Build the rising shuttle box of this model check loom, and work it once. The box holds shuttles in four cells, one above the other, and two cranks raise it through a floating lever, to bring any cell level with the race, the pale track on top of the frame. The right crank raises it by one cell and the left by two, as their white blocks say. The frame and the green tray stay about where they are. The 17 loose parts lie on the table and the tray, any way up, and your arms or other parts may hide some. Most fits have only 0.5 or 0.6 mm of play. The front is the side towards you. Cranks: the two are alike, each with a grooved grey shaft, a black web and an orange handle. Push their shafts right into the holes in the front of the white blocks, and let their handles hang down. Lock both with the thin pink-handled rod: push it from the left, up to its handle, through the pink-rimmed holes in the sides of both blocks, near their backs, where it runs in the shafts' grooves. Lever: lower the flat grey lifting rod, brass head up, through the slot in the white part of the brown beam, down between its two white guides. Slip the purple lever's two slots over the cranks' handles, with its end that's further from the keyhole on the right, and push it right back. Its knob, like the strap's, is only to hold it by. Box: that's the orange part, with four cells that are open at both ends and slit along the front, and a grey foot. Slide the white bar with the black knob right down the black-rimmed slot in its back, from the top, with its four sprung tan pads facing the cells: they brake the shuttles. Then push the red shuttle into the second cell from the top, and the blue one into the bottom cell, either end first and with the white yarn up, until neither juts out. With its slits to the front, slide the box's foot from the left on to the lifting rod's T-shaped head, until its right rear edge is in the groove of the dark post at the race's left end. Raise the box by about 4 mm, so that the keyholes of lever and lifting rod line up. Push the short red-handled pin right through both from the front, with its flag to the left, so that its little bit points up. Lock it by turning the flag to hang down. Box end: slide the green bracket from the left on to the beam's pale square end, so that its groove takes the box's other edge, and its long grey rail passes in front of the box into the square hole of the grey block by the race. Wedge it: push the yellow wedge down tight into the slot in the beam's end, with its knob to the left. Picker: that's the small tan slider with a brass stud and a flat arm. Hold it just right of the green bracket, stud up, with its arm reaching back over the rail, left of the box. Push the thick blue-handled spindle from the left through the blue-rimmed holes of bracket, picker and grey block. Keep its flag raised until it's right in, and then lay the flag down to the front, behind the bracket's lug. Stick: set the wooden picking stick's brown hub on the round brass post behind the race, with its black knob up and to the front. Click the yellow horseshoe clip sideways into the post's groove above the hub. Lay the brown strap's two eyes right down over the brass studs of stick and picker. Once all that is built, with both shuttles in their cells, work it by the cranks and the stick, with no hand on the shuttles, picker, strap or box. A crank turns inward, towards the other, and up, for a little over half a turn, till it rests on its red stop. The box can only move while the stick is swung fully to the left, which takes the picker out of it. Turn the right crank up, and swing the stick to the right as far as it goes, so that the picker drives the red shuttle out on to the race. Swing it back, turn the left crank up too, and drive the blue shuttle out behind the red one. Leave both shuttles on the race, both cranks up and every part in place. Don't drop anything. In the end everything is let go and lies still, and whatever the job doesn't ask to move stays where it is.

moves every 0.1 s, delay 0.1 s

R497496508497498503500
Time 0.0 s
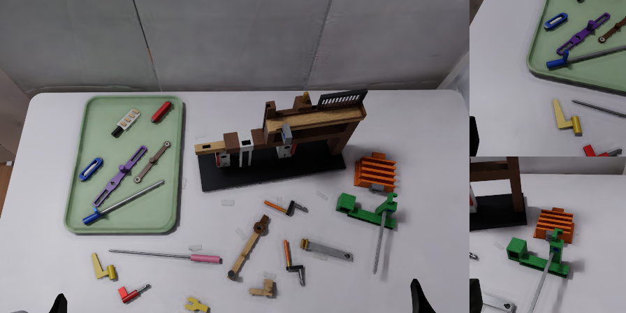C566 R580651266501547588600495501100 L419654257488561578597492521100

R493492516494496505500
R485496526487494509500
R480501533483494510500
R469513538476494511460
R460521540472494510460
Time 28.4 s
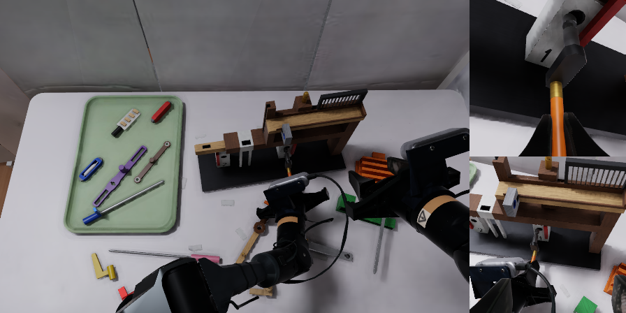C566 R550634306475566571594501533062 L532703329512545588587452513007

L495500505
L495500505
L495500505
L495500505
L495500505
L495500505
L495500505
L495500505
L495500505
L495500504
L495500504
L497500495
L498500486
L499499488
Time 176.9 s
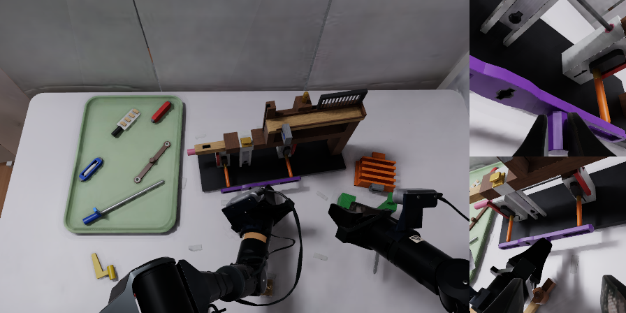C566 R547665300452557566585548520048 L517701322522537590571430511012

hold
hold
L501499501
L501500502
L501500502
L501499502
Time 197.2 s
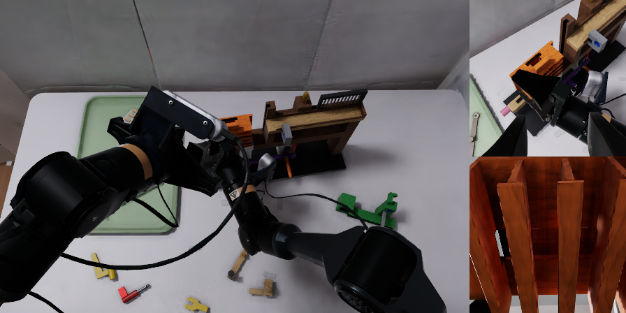C566 R486668341459500591499600499067 L484619311539570560584501445038

R500497500
R500497500
R500497500
R500498500
hold
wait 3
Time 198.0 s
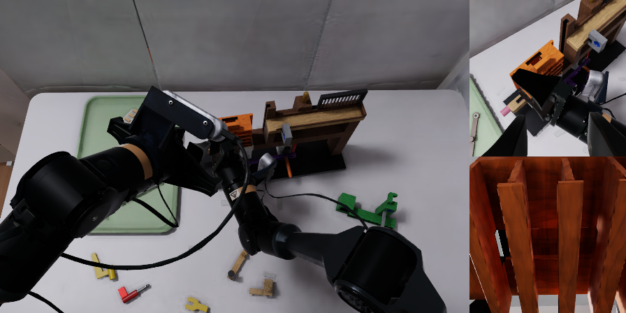C566 R486667341459499591499600500067 L484619311539570560584501445038

R503500500
R507500501
R507500501
R505499501
R503497501
R503497501
R503497501
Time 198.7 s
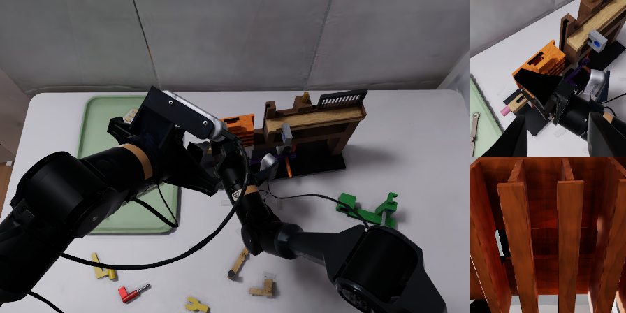C566 R487668341459500591500600500067 L484619311539570560584501445038

R503497501
R503497501
R503497501
R502498501
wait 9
R495499499
R489499498
R491499499
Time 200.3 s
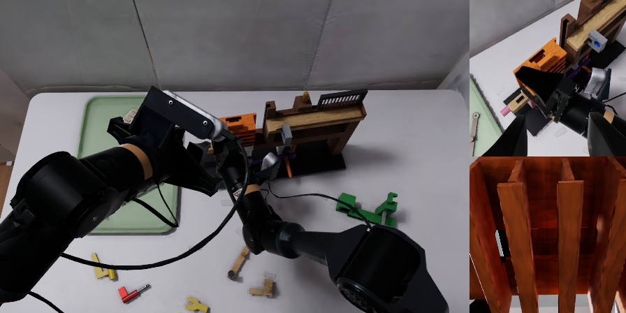C566 R488668341460499591499600500067 L484619311539570560584501445038

R492500498
R496503499
R499504499
R501504500
R503504500
R502504499
R500502499
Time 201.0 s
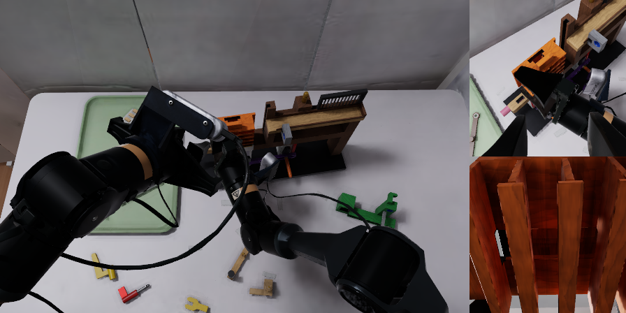C566 R488667341460499592498600500067 L484619311539570560584501445038

hold
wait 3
R502501500
R505501501
R507501502
R508501502
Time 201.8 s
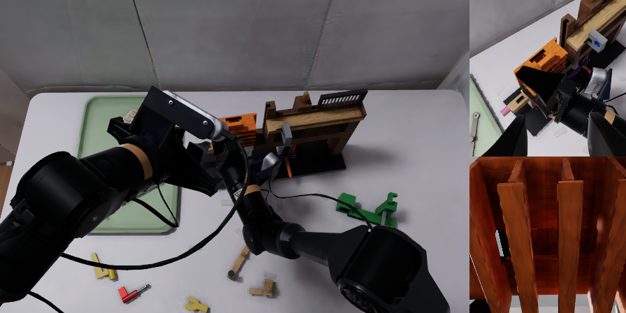C566 R489667341459499591499600500067 L484619311539570560584501445038

R506501501
R503500500
hold
hold
hold
R503500501500500500506
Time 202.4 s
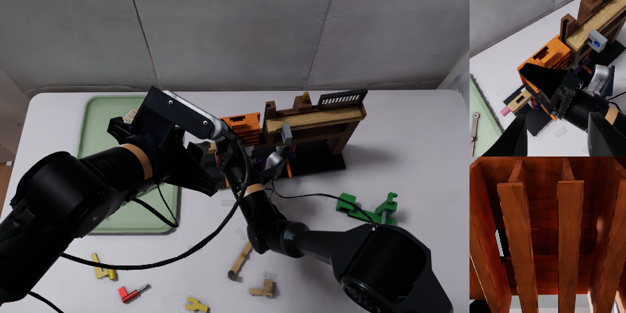C566 R490668341459500591499600500067 L484619311539570560584501445038

R506500502
R508500502
R508501502
R509500502
R510500502
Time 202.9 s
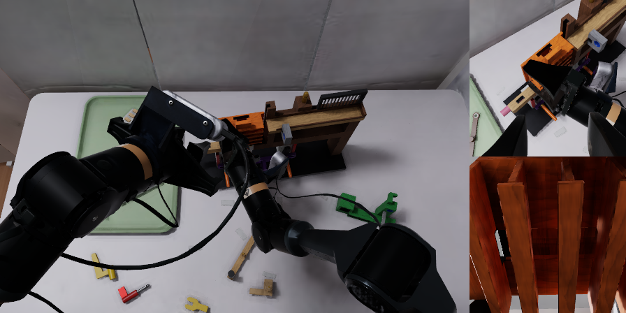C566 R492668342459500591499600500067 L484619311539570560584501445038

R510500502
R509500502
R508500502
R507500503
R505500502
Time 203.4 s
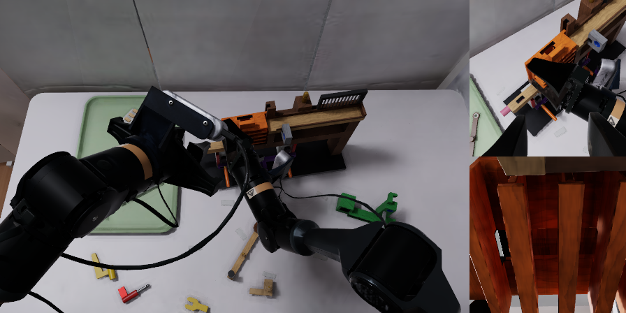C566 R494668342457500591499600500067 L484619311539570560584501445038

R502500501
R502500501
R503500501
R503500501
R503500501
R502500501
R502500501
R502500501
R503500502
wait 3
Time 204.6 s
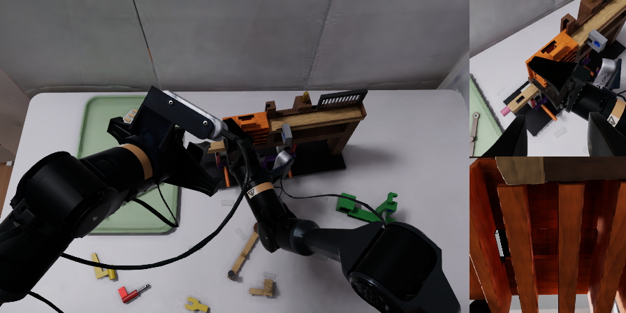C566 R495668342459500591499600500067 L484619311539570560584501445038

R500500500500501499514
R500500500500501499508
hold
R499502500
R499502500
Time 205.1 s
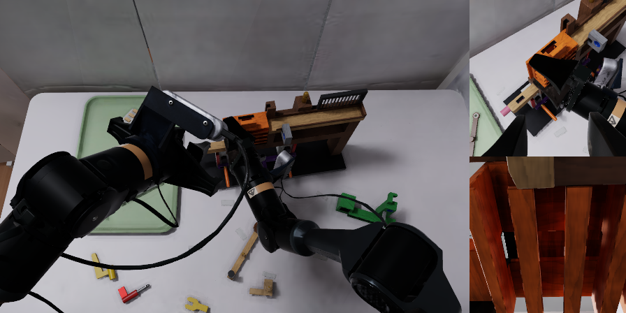C566 R495667342460499592499600500075 L484619311539570560584501445038

R499502500
R499502501
R502504485499500500500
R504505470498500501500
R484507464494491496500
R462507465491482491500
R447506470491475486500
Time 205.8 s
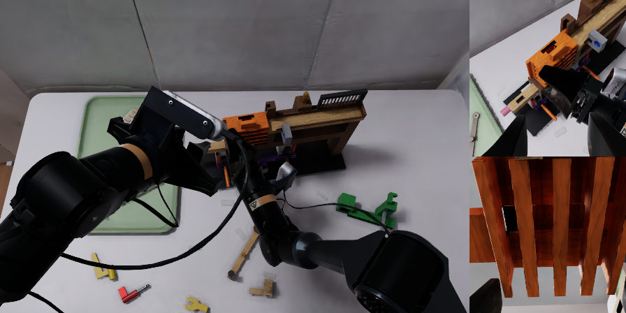C566 R494668335457503590501600497075 L484619311539570560584501445038

R442506472491471482500
R446503473494471479475
R453501473496471476475
R464500475499473473488
R474500477501475471500
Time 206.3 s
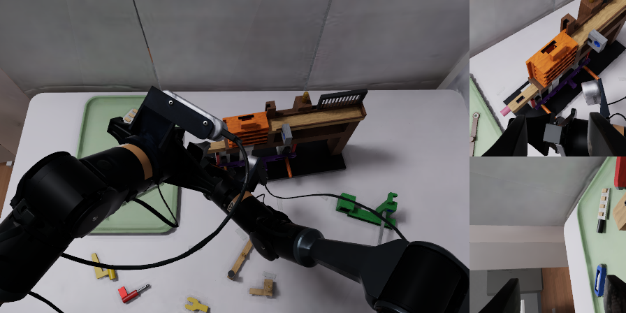C566 R474669324431526568529595493051 L484619311539570560584501445038

R487500482504479469500
R497499487506482468500
R509497494508485467500 L492512493498501504500
R518495499508488466500 L484525486495502508500
R529491506510492465500 L473540475492503513513
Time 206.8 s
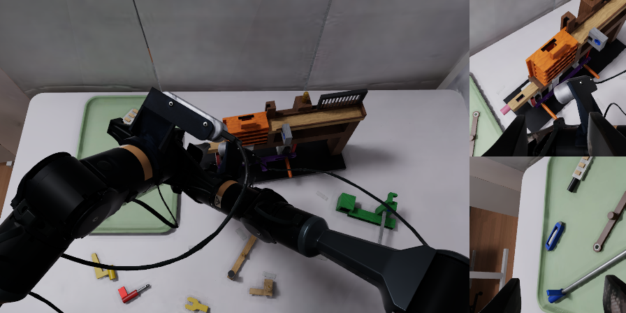C566 R470667318430551550564575512051 L483621310538571559583501445038

R538488512511496464500 L465549468490503516513
R548482518512500464500 L463556467488504518506
R554478521512503465500 L464560468487504519500
R560473524512507466500 L467564471485506520500
R564469525512509468500 L469568473484506521500
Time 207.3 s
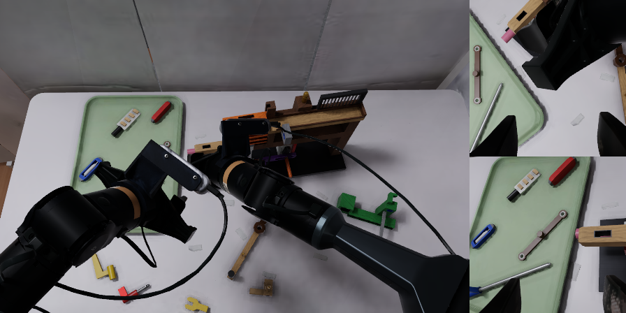C566 R484659323456570557590535526051 L471643297523587544579509440050

R558471522510510473500 L471570475482508523500
R550474519508510478500 L472573476479508524500
R535486518506508485500 L471573475477509525500
R523497517504506491500 L469571473475509525500
R514501513502504495500 L466565468474509524500
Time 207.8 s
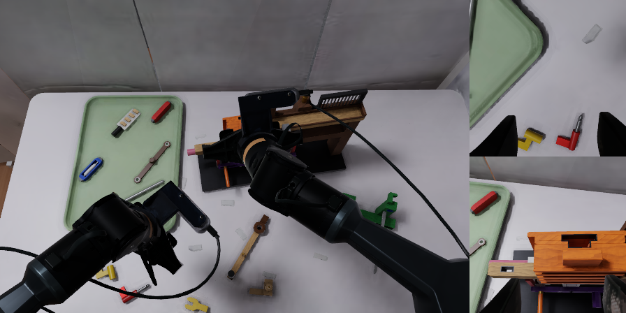C566 R502649332483571569598503520051 L461671287498599516569513429050

R508503508501503497500 L463560465474509524500
R505503505500502497500 L460552461474509522500
R504503503500502497500 L459546460474509521500
R505503503500502497500 L463537464477508517500
R505503503 L467529468480506514500
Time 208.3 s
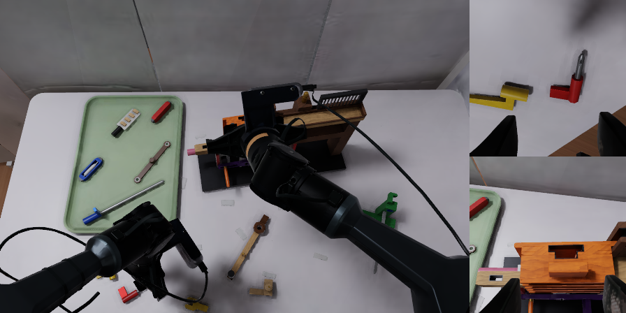C566 R503649334486570570598501519051 L448695273469593483557505418050

R504503503 L476523477487504509500
R504503503 L482521484492503505500
R504503503 L489514491496502502500
R505503503 L493508495
R505503502 L495503497
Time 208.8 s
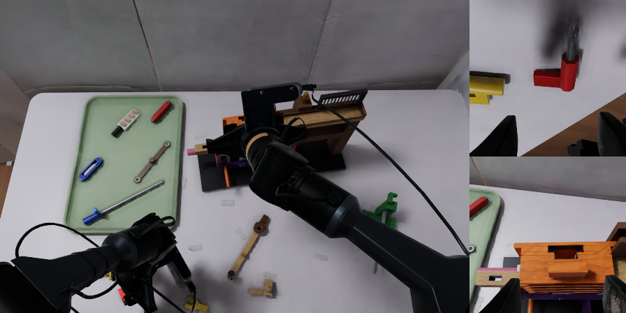C566 R503649334486570570598501519051 L441703266459587472553498415050

R505503502 L495502496
R505503502 L495502496
R505503502 L495502496
R505503503 L495502496
R504503502 L495501496
R502502502 L495501496
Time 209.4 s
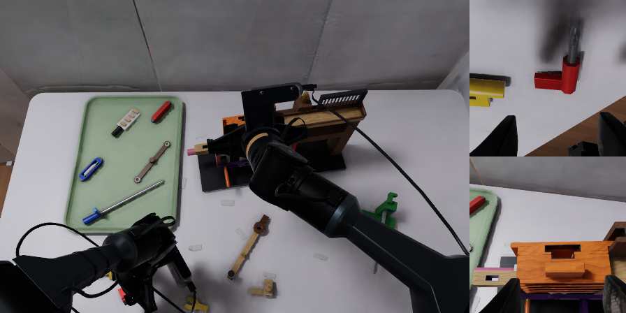C566 R504649334487570570598500518051 L441703266459587472553498415050

R502501502 L496501496
R502501502 L497501497
R502501502 L497501497
R502501501 L497501497
R502501501 L497501497
R502501502 L497501497
R501501501 L497501497
R501501501 L498500498
R501501501 L498500499
R502501501
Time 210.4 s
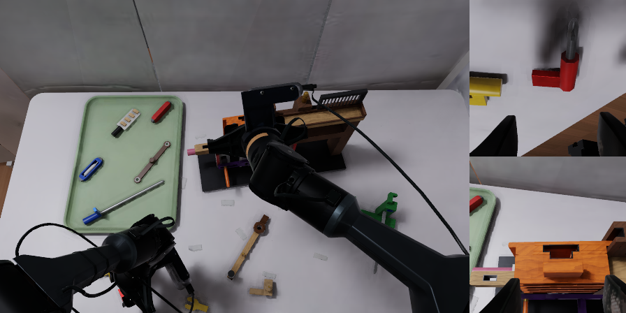C566 R504650334487570570598499518051 L441704265458586472552497415050

R501501501
hold
hold
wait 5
L497511498501500500500
L494522496
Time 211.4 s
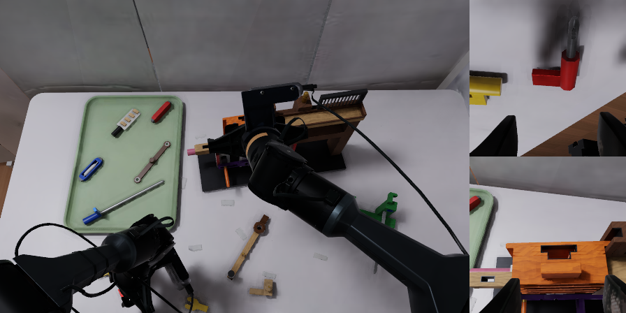C566 R504650334488570570598499517051 L440704265458586471552497415050

L493526496502500500500
L495523497
L497517499
L498512500
L499507500
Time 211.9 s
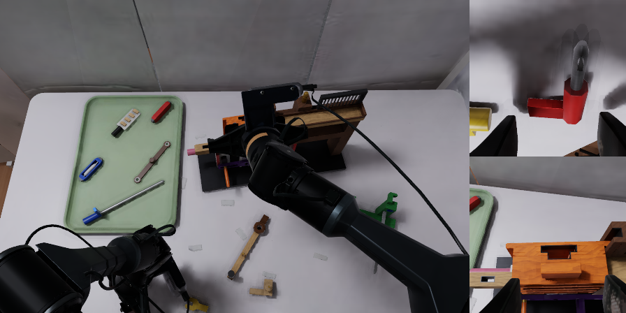C566 R504650334488570570598499517051 L438712263458586473551497414050

L500503500
hold
hold
hold
hold
hold
